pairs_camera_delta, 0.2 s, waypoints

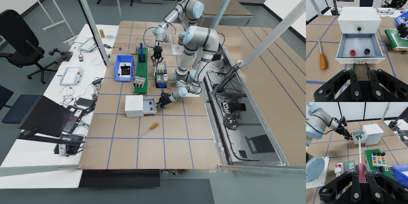R 32 -376 1090, -13 92 38, -99 -15 3, 20. L 48 32 1067, -68 39 62, -6 -87 48, 35. Camera 1032, 5 -49 -87

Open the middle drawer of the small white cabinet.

R: position x=+0 y=+0 z=+0 grip=-20 | L: position x=+3 y=-2 z=-4 rotation rx=+0.0 ry=+0.0 rz=-0.1 grip=+1
